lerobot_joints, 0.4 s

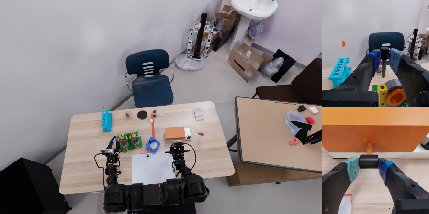R joints -1 19 -31 70 30 -22 2, 332 -157 52, 86 -4 -51, -4 -100 0, 24. L joints 4 -20 -5 66 -12 -19 -42, 360 238 216, 96 -15 25, -15 -99 1, 12. Camera -42 -37 1251, 50 -3 -87, -11 -99 -2
{"right_j1.pos": -0.5, "right_j2.pos": 18.9, "right_j3.pos": -30.7, "right_j4.pos": 69.6, "right_j5.pos": 29.7, "right_j6.pos": -21.9, "right_j7.pos": 2.3, "right_grip.pos": 25, "left_j1.pos": 4.4, "left_j2.pos": -19.6, "left_j3.pos": -4.6, "left_j4.pos": 66.2, "left_j5.pos": -12.5, "left_j6.pos": -18.8, "left_j7.pos": -42.0, "left_grip.pos": 12}

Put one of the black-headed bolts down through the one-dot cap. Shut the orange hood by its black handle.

{"right_j1.pos": -0.5, "right_j2.pos": 18.9, "right_j3.pos": -30.7, "right_j4.pos": 69.6, "right_j5.pos": 29.7, "right_j6.pos": -21.9, "right_j7.pos": 2.3, "right_grip.pos": 14, "left_j1.pos": 1.5, "left_j2.pos": -19.7, "left_j3.pos": -2.9, "left_j4.pos": 59.6, "left_j5.pos": -10.5, "left_j6.pos": -19.0, "left_j7.pos": -46.8, "left_grip.pos": 0}
